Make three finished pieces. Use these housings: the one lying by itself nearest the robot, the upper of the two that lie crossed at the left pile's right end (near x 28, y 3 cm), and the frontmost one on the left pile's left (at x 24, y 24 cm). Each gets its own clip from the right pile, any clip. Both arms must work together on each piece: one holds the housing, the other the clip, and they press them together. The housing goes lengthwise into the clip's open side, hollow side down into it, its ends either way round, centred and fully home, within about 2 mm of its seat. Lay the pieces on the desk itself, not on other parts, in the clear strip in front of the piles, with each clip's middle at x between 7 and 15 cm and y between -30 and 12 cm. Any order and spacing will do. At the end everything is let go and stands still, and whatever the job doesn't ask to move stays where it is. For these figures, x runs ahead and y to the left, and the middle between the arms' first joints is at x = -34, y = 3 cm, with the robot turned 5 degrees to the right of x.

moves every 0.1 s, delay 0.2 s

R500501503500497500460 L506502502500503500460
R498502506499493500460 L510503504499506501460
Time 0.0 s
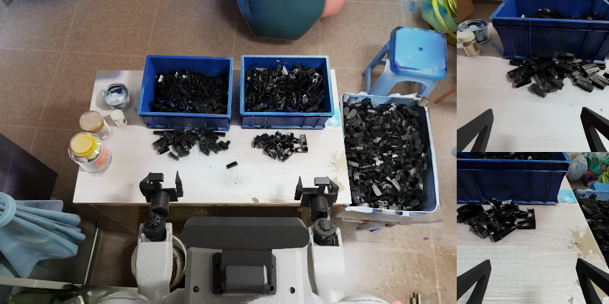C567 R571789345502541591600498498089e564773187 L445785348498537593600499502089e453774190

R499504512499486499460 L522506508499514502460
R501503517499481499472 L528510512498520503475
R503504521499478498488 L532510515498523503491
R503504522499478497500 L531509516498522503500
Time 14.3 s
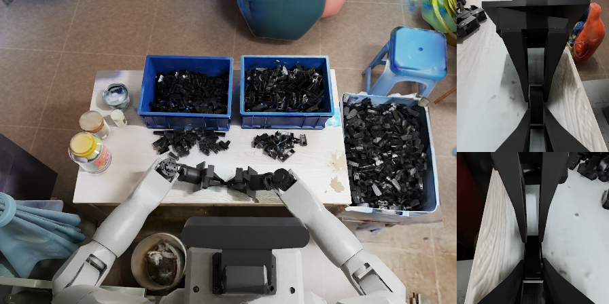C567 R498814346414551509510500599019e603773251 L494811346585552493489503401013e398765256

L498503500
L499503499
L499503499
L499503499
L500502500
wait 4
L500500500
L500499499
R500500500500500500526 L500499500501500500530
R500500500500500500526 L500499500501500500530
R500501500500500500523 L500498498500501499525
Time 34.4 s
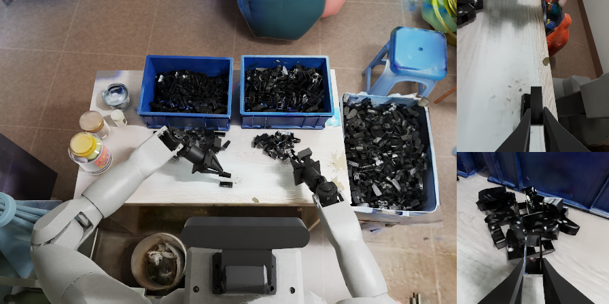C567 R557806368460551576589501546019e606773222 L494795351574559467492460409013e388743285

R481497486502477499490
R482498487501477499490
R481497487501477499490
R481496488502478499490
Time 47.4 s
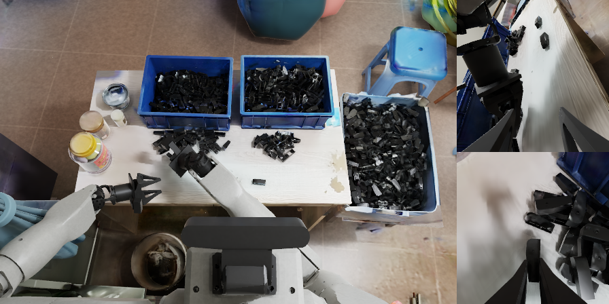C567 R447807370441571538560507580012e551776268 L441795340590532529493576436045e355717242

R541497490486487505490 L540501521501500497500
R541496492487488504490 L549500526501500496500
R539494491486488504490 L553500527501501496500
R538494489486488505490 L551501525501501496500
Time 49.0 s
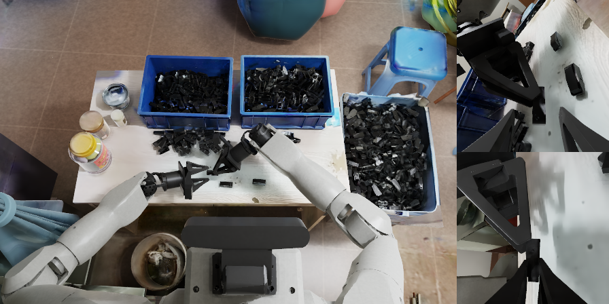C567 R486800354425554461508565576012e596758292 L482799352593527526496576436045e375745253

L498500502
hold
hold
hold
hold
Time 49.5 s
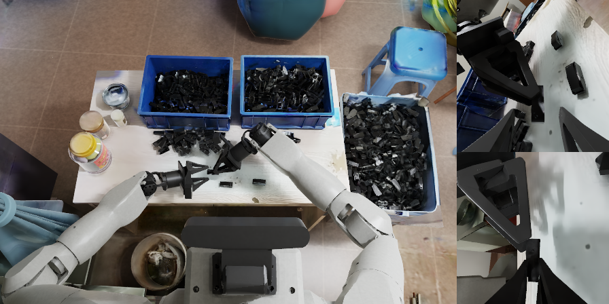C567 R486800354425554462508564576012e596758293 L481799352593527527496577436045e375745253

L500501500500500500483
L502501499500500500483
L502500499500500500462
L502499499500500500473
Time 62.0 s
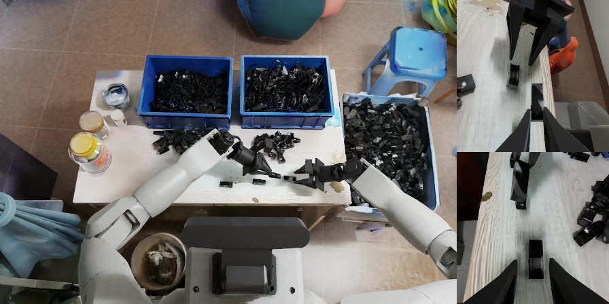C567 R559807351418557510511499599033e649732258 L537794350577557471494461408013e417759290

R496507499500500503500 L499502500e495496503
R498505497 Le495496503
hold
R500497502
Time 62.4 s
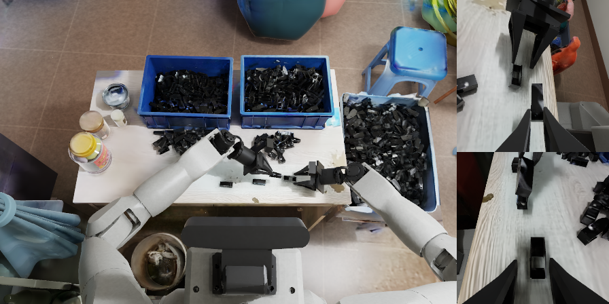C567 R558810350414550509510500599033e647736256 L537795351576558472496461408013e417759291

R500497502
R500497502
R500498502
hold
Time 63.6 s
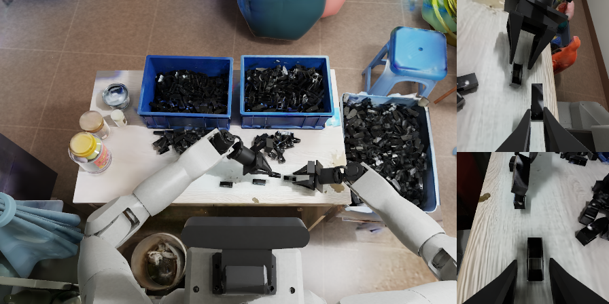C567 R558811352414550510511500599033e646737257 L536795351576558472496461408013e416758292

R499507499
R499506499
R499504499
R499502499
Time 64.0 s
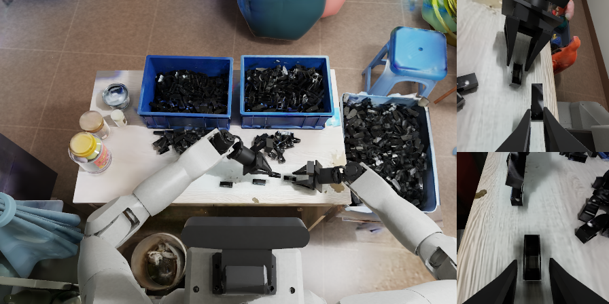C567 R558813352414550510511499599033e645738258 L536795351576558472496461408013e416758292

hold
hold
hold
hold
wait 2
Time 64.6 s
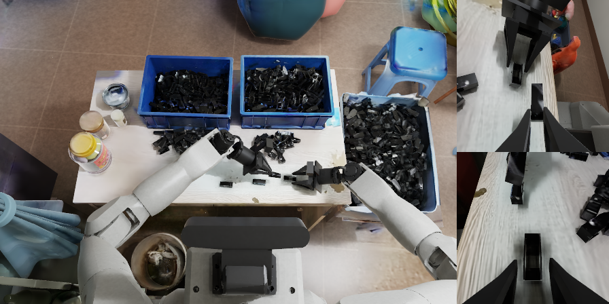C567 R557814352414550510511500599033e645738258 L536795351576558472496461408013e416758292

R500501500500499500467 L506501500500500498490
R500500500500499500467 L512503500499500496490
R500500501500500500481 L521508500499499495490
R500500501500500500482 L531510499499500493490
R500500501500500500482 L530512497499500495490
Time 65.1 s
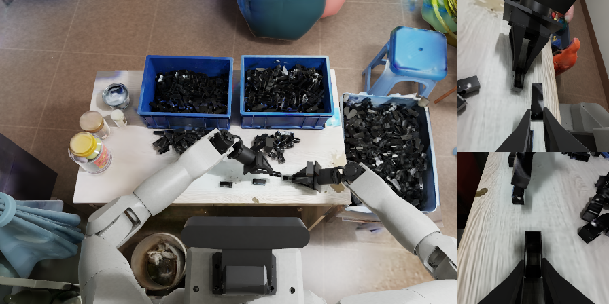C567 R557814351414550509510499600019e645739258 L538795352578556472495461408013e418759292

R500500501500500500482 L524513498
L515511499
L509508500
L504505501
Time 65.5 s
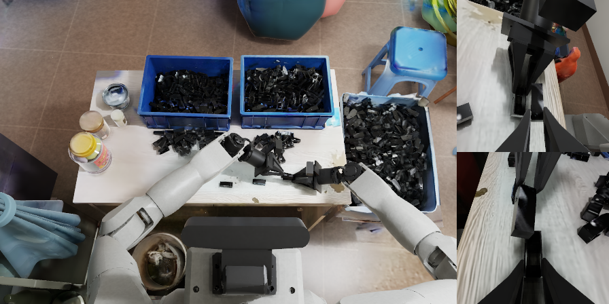C567 R557814352414550509510499600019e645739258 L549799351581551472493460408013e426762292

L502503500
hold
hold
hold
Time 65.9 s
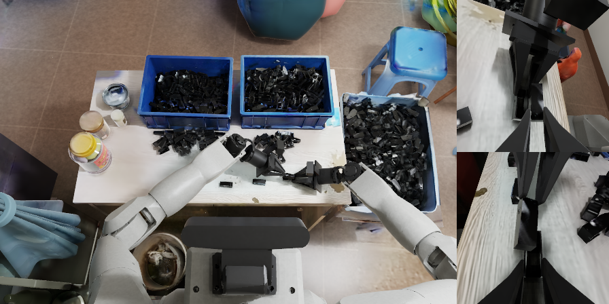C567 R557814352414550509510499600019e645739258 L549801352581551472493460408013e427762292

hold
hold
hold
hold
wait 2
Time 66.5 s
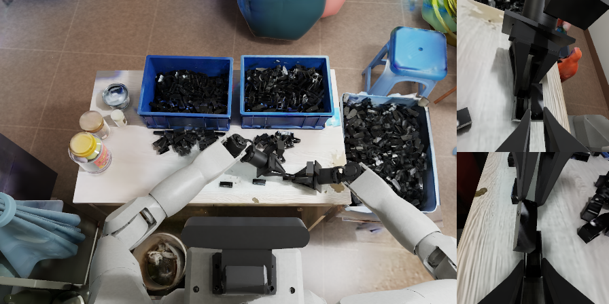C567 R557814352414550509510499600019e644739258 L549801352581551472493460408013e428762292

L501502501501501499490
L503504501502501500490
L504505501
L505503500502500501490
L504501501
hold
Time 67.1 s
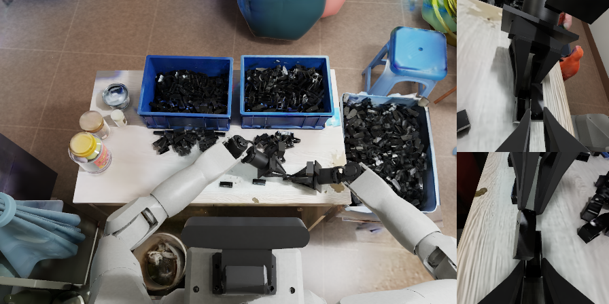C567 R557814352414550509510499600019e644739258 L550803351581552472493462408013e428763292

hold
hold
L500501501501501500490
L501503502
L501507503
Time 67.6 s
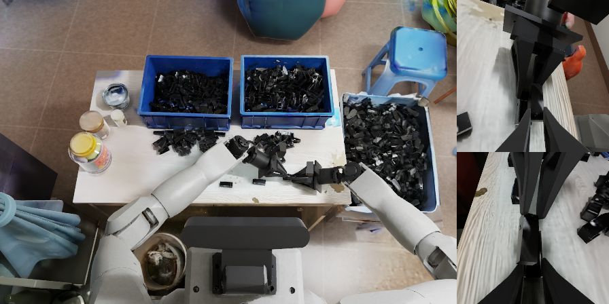C567 R557814352414550509510499600019e644739258 L551803352581553473493463407013e429763292

L501509505500501499490
L500510504
L500513502501500499490
L500514501504499499490
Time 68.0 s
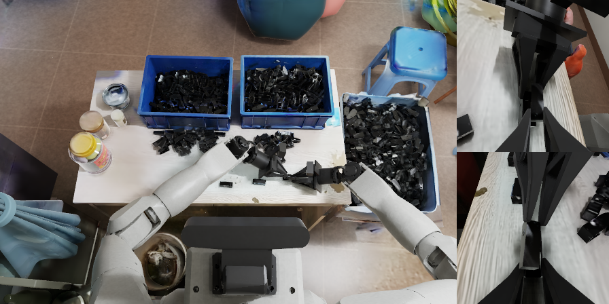C567 R557814352414550509510499600019e644739258 L551805352581551472491464407013e430763292

L499514499505500499490
L498510499503500499490
L498507500507500499490
L497508499513500499490
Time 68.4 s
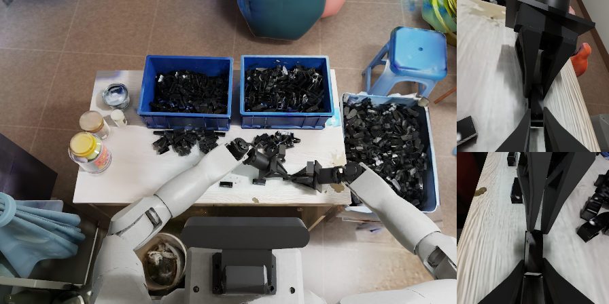C567 R558814352414550509510500599019e645739258 L552808353582551474489469405013e431763291

L498509498517499500490
R499500498 L497508496518499501490
R498500498 L496509496516500502490
R498500498 L495510496514500503490
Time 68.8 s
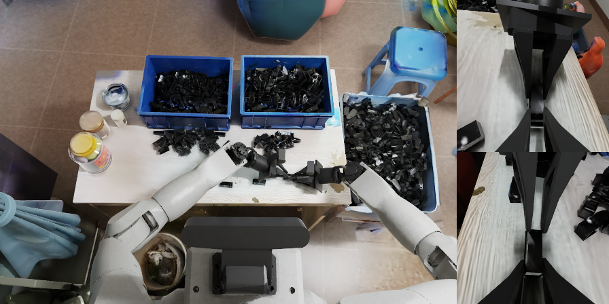C567 R558814352414550510511499599019e645739258 L552808353584552484488488401013e428764289

R499500498 L495511497508500503490
L496508497503499501490
L497505498
L498505498
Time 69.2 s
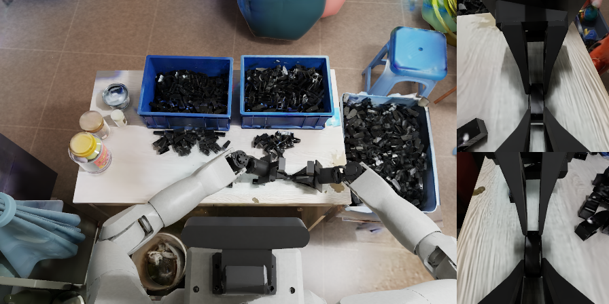C567 R558814352414550509511499599019e645739258 L552811353583555493489504401013e424764287

L498505498
L498504498
L498504498
L498504498
L498504498
L498504499
L499501499
L500499499
R500500500500500500526 L500499500500500501530
R500500500500500500526 L500499500500500501530
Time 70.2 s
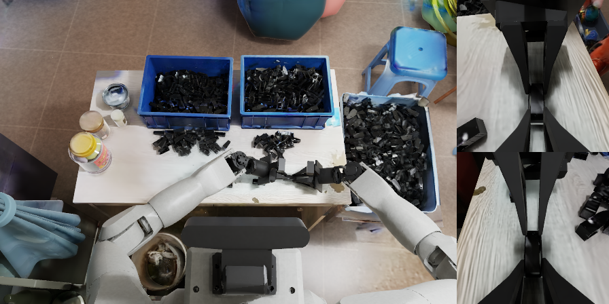C567 R558814352414550509510499599019e645739258 L552811352583555493489504401013e424765286

R500500501500500500523 L500500500500500501525
R502500504500501500505 L499500502500500501507
R503500503 L499499503
R502500502 L500499503
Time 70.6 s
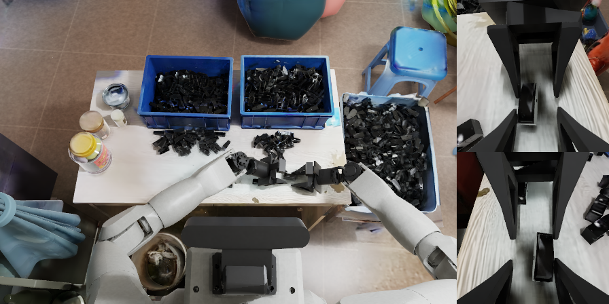C567 R557814351414550508509500600043e644739258 L552811351583556492488504401041e424765286

R502500502
R503496502 L498497501
R503493501 L496494500
R505485499 L492486502
R508478498 L488479505
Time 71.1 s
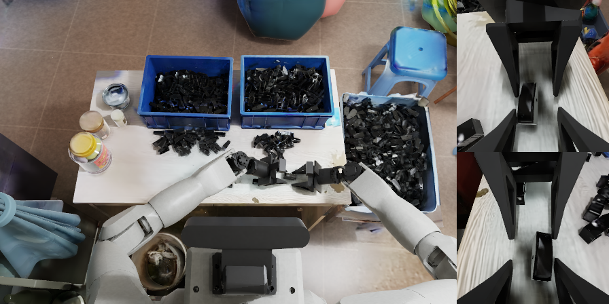C567 R557813352414550508510500600043e645738258 L551811351582557493489503401041e423764287

R519478493 L481476515
R528482488 L477474525
R538489482 L472476532
R544495477 L470479534
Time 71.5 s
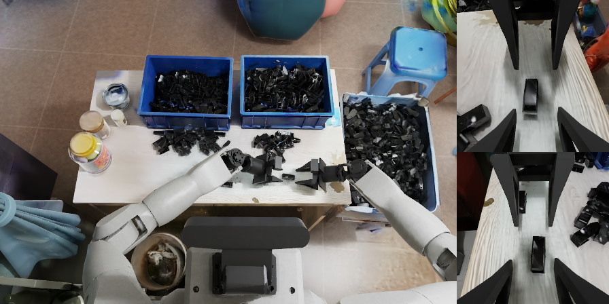C567 R561806351413549509510499600043e649733256 L546806354581558492488503401041e420762288

R535500480 L477486527
R525500485 L484489519
R510499493 L495491508
R501499497 L500493503
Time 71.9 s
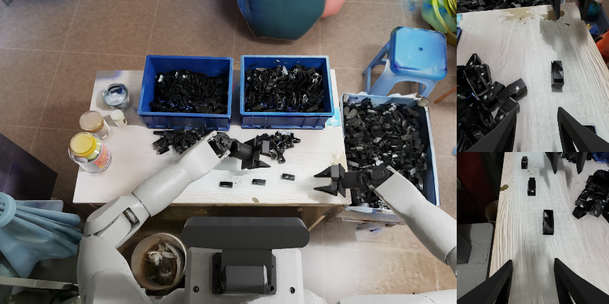C567 R576803344414551509510500599043e655724250 L536801365581558493489504401041e416758291

R498500498 L503494500
R498499498 L503495500
R498500498 L503495500
R499500498 L503494500
L502496500
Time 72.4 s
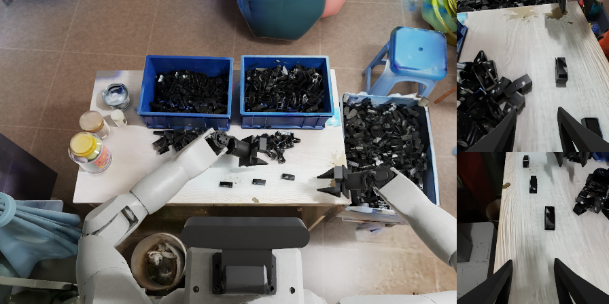C567 R577803343414550509510500600043e656723249 L534800366581558494489504401041e415757292

L502497500
L501498500
hold
hold
hold
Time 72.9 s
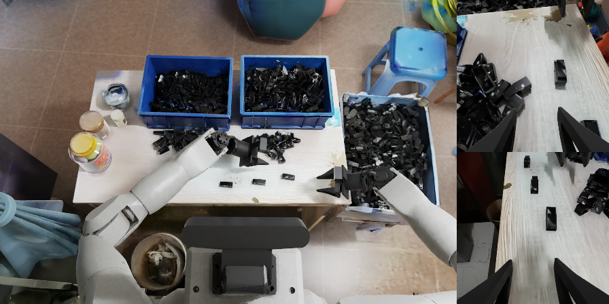C567 R577803343414550508510500600043e656723249 L535800366582557493489504401041e415757292

hold
hold
hold
hold
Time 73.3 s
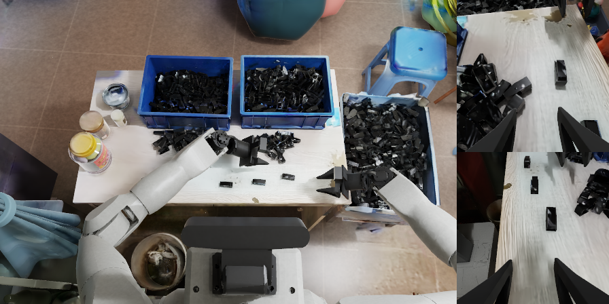C567 R577803343414550508510500600043e656723249 L535800366582557493489504401041e415757292

hold
hold
hold
hold
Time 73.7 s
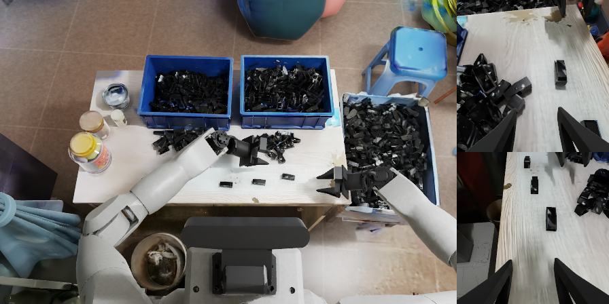C567 R577803343414550508510500600043e656723249 L535800366582557493489504401041e415757292

hold
hold
